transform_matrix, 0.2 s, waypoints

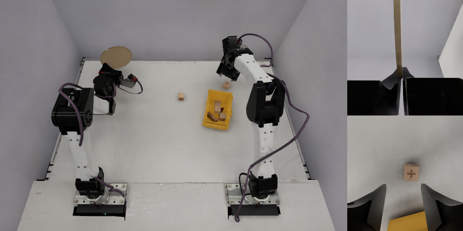R 556 -259 89, 50 -25 -83, -48 -88 -3, 56. L 562 340 158, 100 -1 -2, -2 0 -100, 5. Camera -115 15 870, 49 0 -87, 0 -100 0
right matrix: 0.721 -0.483 0.497 0.556 -0.414 -0.875 -0.249 -0.259 0.555 -0.026 -0.831 0.089; gripper: 0.056
left matrix: -0.012 -0.023 1.000 0.562 -1.000 0.000 -0.012 0.340 0.001 -1.000 -0.023 0.158; gripper: 0.005

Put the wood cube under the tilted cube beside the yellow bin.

right matrix: 0.704 -0.535 0.466 0.560 -0.443 -0.845 -0.301 -0.274 0.555 0.005 -0.832 0.076
left matrix: -0.016 -0.022 1.000 0.562 -1.000 0.000 -0.016 0.339 0.001 -1.000 -0.022 0.160; gripper: 0.000
